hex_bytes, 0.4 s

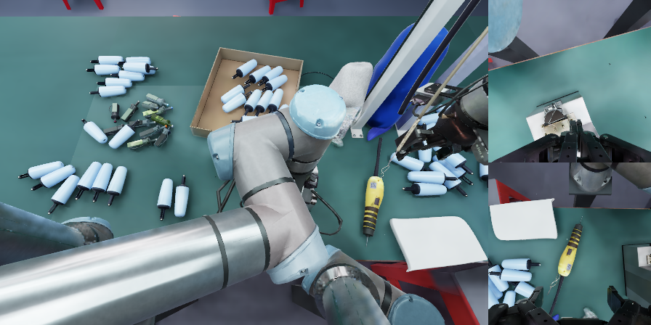R 392 496 250, -1 100 0, -100 -1 1, 87. L 99 577 207, 0 100 0, -96 0 28, 2. Camera 757, -1 90 43, 100 1 0

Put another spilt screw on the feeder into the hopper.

8008008008008008000164C66AE8837F9805521FF9
